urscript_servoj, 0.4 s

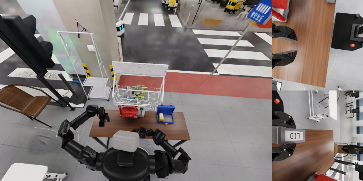R joints -2 -49 40 -118 -18 17 43, 298 -6 106, 5 86 -51, 100 -6 -1, 45. L joints -76 66 -85 -100 -16 -48 -80, 395 287 196, 0 0 -100, -13 99 0, 28. Camera -45 -56 1357, 62 2 -79, 5 -100 1
servoj([-0.0405, -0.8545, 0.7039, -2.0527, -0.3121, 0.2952, 0.7484]) # right
rq_move(139) # right
servoj([-1.3301, 1.1473, -1.4750, -1.7422, -0.2787, -0.8379, -1.4012]) # left
rq_move(183) # left

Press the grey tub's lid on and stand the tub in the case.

servoj([-0.0464, -0.8894, 0.6635, -2.1495, -0.3595, 0.3593, 0.7400]) # right
rq_move(255) # right
rq_move(182) # left
